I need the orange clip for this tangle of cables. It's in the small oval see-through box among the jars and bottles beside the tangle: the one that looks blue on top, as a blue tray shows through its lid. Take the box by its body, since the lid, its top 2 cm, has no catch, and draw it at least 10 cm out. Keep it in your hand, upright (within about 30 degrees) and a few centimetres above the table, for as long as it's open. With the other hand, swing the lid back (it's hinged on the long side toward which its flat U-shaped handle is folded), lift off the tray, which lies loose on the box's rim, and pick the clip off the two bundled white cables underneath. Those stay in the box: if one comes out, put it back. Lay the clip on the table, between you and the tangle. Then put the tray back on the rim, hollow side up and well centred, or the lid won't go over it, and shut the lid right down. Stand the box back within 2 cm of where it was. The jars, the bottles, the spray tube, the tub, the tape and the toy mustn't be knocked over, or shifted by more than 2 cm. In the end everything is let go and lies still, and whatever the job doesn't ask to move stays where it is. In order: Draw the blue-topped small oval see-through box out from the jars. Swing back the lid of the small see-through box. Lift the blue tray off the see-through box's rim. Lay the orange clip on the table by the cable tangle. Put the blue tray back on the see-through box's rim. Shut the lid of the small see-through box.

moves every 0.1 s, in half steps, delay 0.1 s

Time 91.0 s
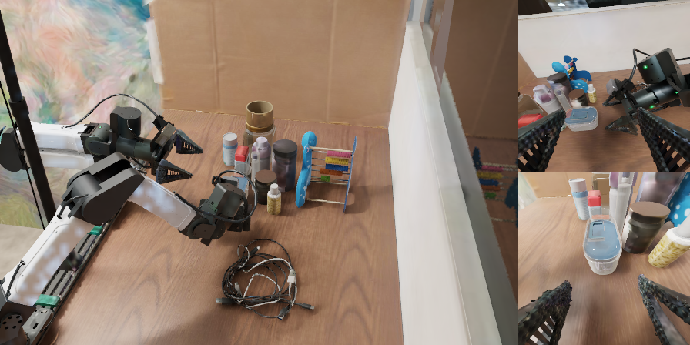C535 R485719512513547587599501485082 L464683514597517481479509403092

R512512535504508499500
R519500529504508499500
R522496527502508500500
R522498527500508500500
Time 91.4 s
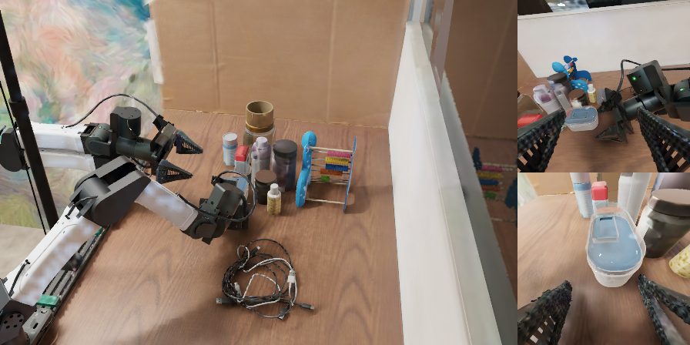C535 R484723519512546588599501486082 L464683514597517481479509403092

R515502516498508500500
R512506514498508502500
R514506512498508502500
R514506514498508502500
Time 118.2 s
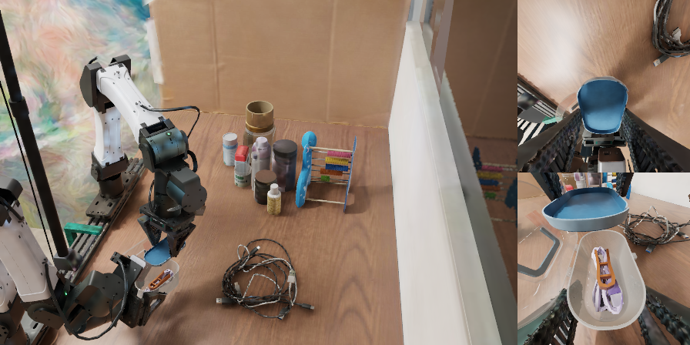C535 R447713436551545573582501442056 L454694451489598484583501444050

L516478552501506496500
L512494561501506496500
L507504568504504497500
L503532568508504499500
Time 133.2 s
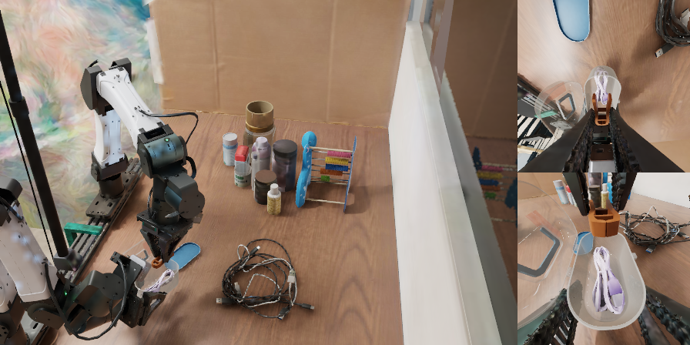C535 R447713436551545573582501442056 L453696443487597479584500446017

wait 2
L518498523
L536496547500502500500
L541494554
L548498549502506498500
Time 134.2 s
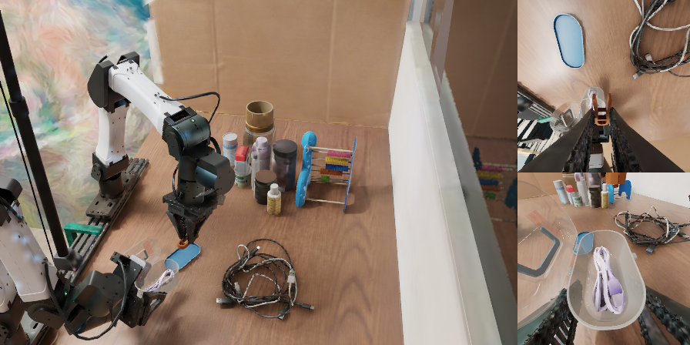C535 R447713436551545573582501442056 L466692455490597478585497448017

L540586512513504504500
L526594508511504502500
L513596504509504503500
L498602511509502505500
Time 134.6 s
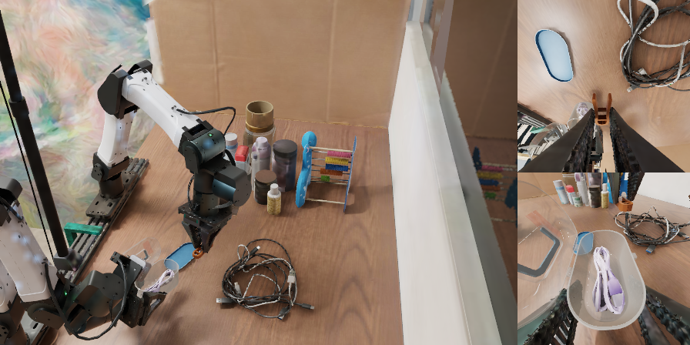C535 R447713436551545573582501442056 L473701455491597479585497447017

L487596518512500510500
L483588521512500510500
L486578516511500508500
L486576516511500508500
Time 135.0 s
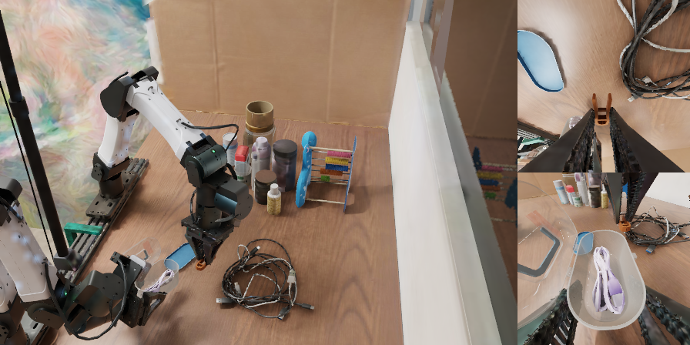C535 R447713436551545573582501442056 L474709454491597479584496447017

L485574519512500510500
L483568519511500508500
L485564519511500508500
L485562519511500508500
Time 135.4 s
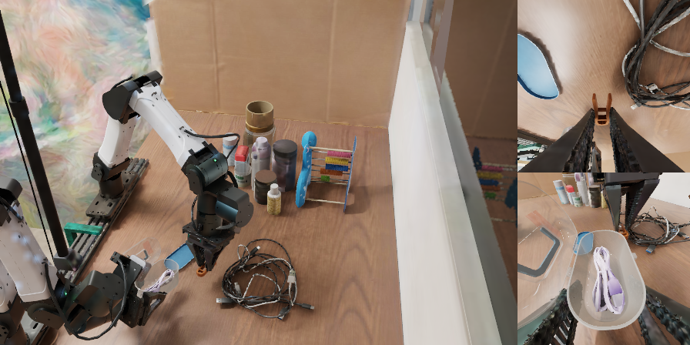C535 R447713436551545573582501442056 L474714454491597479584497447017

L485564519511500508500
L483564519511500508500
L483560519511500508500
L483554519511500508500
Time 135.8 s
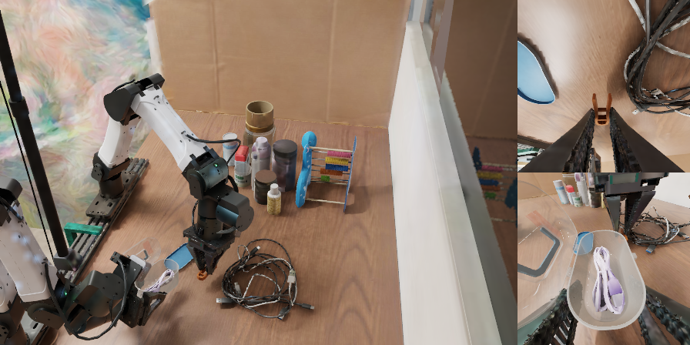C535 R447713436551545573582501442056 L474717454491597479584497447017

L483548519511500508500
L483546519509500509500
L483546519509500507500
L486538516509500507500
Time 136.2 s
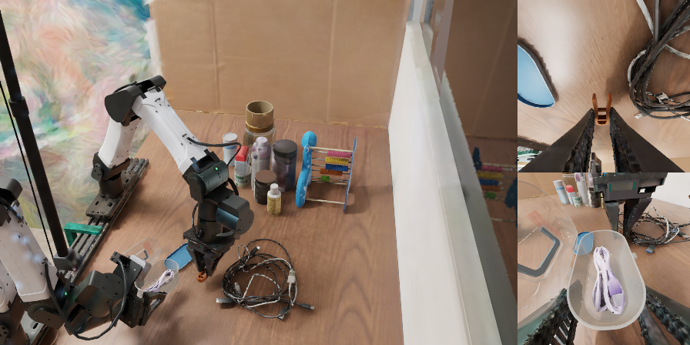C535 R447713436551545573582501442056 L473720455489597480584498447017

L493520509507500503500
L498506502
hold
hold
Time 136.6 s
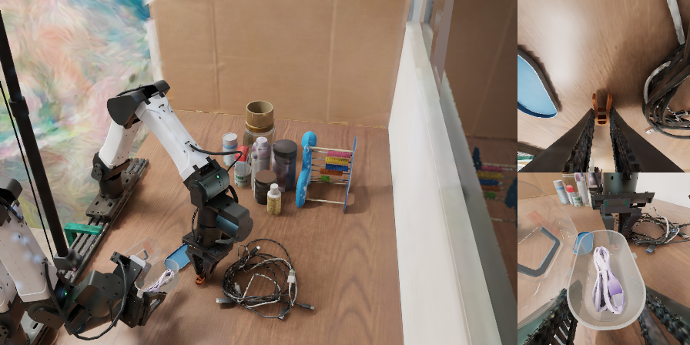C535 R447713436551545573582501442056 L472723457487598484585502447017

hold
L498500500500500500519
L498498498500500500519
L498498498500500500512
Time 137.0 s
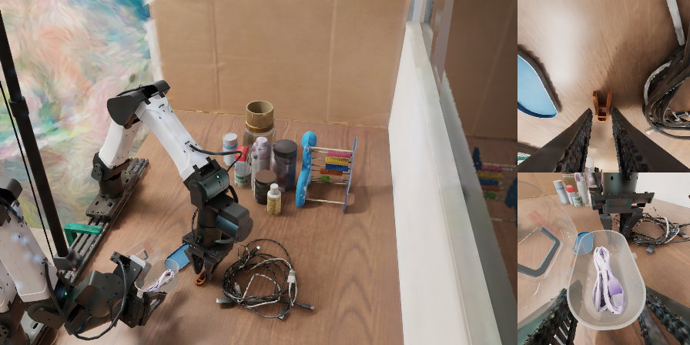C535 R447713436551545573582501442056 L472723457487598484585502447029

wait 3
L507484495495500497500
L513472492493500493500
L506460499493502491531
L502446510492502489531
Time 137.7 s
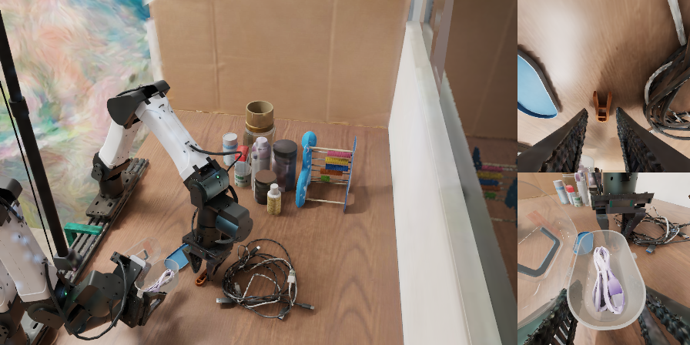C535 R447713436551545573582501442056 L472723457487598484585502447043

L485440533496506490515
L476440550501508492500
L476452552503506495500
L475462557503506495500
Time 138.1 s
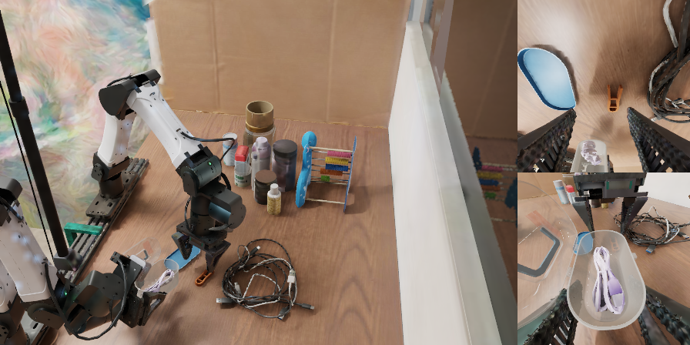C535 R447713436551545573582501442056 L468717462489598484583500445066

L476468552503506495500
L476470550504508497500
L482472539503506495500
L485484531501506496500
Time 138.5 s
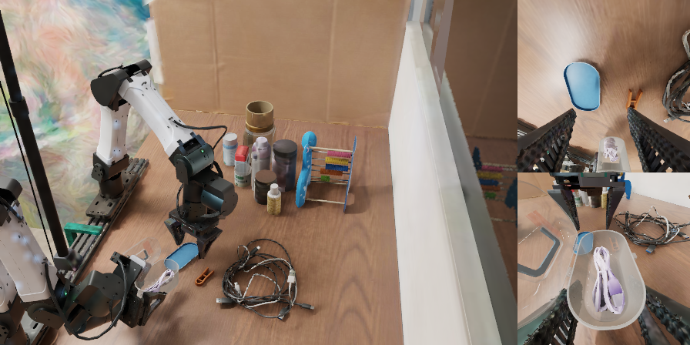C535 R447713436551545573582501442056 L463715470488599488582503443066

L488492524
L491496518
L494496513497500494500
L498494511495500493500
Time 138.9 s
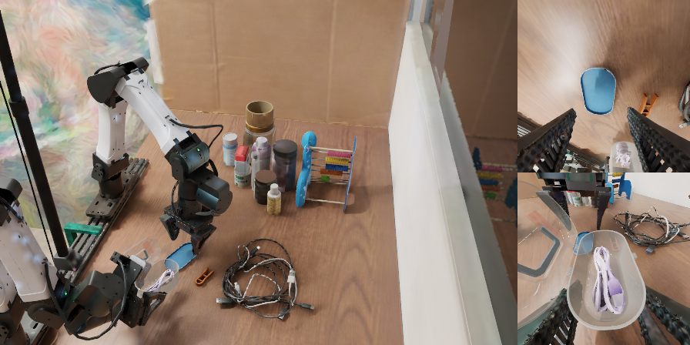C535 R447713436551545573582501442056 L459716474486599490581506442066

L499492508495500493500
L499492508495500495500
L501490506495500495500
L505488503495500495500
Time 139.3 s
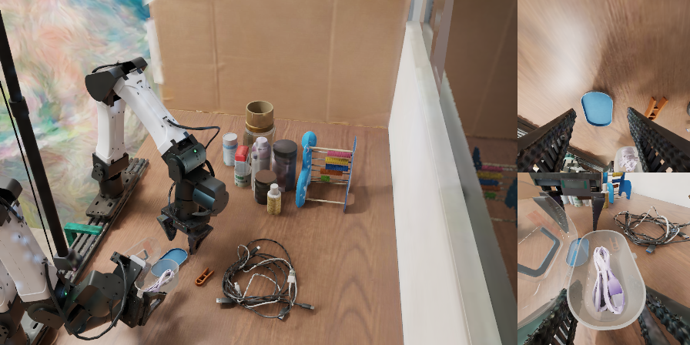C535 R447713436551545573582501442056 L457718475486599490581505442066

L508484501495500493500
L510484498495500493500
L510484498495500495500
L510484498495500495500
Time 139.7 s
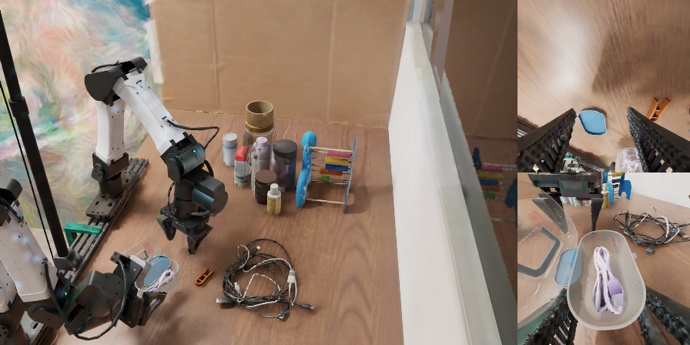C535 R447713436551545573582501442056 L457718476487599490581505442066

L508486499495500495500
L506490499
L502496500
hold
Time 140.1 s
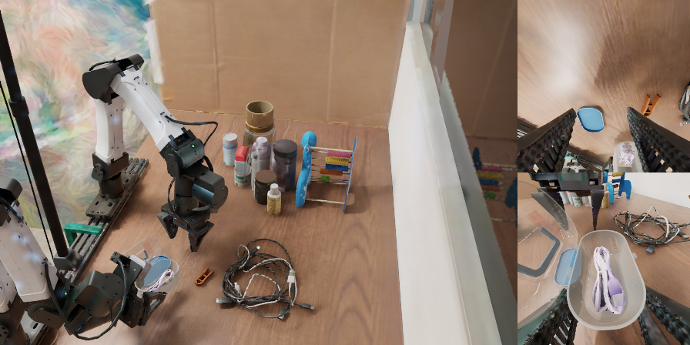C535 R447713436551545573582501442056 L458716475489599488581502442066

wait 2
R497500482500502500490 L482500487
R494500464500506500490 L466500475500496500500
R494496452499506496490 L452498467500492502500
R492496449499504494490 L447496460500490502500
